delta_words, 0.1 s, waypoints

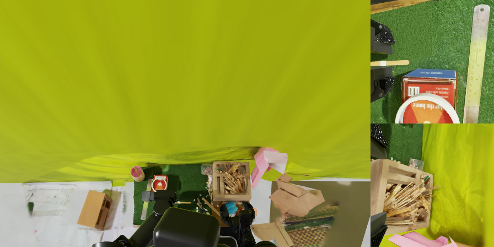R 252 1396 216, -11 57 82, 99 0 13, 82. L -52 1554 234, 10 99 3, 5 -3 100, 21. Camera 1600, 1 91 41, 100 -1 0

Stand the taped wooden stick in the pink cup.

R open 1 L down 6 away 1 tipnear 1 tipright 1 close 1
